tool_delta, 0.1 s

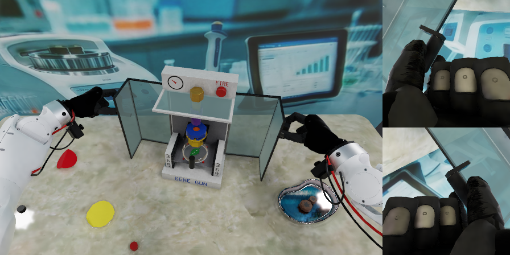R 271 495 480, -82 35 45, -48 1 -88, 15, tips -31 -112 210, -31 -149 208, -15 -109 143, -2 -110 132, 8 -111 124. L -228 497 579, 94 34 9, -9 -1 100, 15, tips -20 115 207, -22 151 206, -10 112 139, 3 112 130, 13 114 120. Camera 715, 0 72 70, 100 0 0

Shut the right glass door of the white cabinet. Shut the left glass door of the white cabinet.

R500500500500500500488t500499500i500500500 L500500500500500500487t500500500i500500500l500500500
